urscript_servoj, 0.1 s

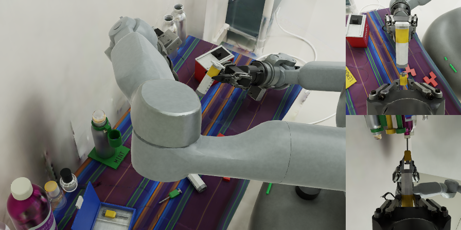R joints -67 68 21 86 -128 -27 66, 419 -76 236, 44 76 48, -89 45 10, 25. L joints -40 -64 86 -79 -47 13 67, 444 -7 180, -29 -36 -89, -89 44 11, 15. Camera 141 676 1068, 29 -55 -78, -89 -46 0
servoj([-1.1723, 1.1918, 0.3709, 1.5001, -2.2399, -0.4654, 1.1482]) # right
rq_move(189) # right
servoj([-0.6900, -1.1233, 1.5050, -1.3784, -0.8144, 0.2354, 1.1709]) # left
rq_move(215) # left

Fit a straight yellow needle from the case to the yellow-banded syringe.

rq_move(255) # right
servoj([-0.6858, -1.1337, 1.5014, -1.3694, -0.8217, 0.2418, 1.1740]) # left
rq_move(255) # left
